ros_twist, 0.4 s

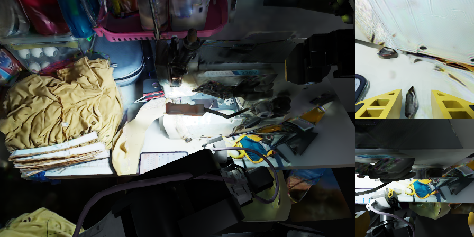R 277 -271 396, 48 0 -88, 1 -100 0, 94. L 271 -127 27, 83 20 -52, 26 -96 4, 27. Camera 49 -2 649, 49 -5 -87, -6 -100 3

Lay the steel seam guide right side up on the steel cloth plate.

right_twist: {linear: {x: 0.000, y: 0.000, z: 0.000}, angular: {x: 0.00, y: 0.00, z: 0.00}}
right_gripper: {position: 0.094}
left_twist: {linear: {x: -0.001, y: 0.002, z: -0.003}, angular: {x: 0.00, y: 0.00, z: 0.00}}
left_gripper: {position: 0.027}
